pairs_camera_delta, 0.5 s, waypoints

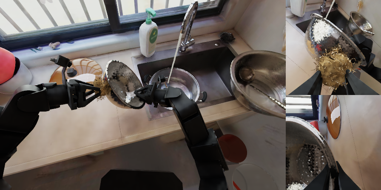R -25 -9 558, -89 -12 43, 30 55 78, 10. L -149 -17 418, 77 -15 62, 64 28 -72, 37. Camera 811, -2 -47 -88

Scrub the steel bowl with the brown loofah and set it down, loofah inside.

R: position x=+0 y=+1 z=+1 rotation rx=-0.2 ry=+0.0 rz=+0.0 grip=-10 | L: position x=-8 y=-20 z=+8 rotation rx=-4.6 ry=+2.4 rz=+1.1 grip=-16
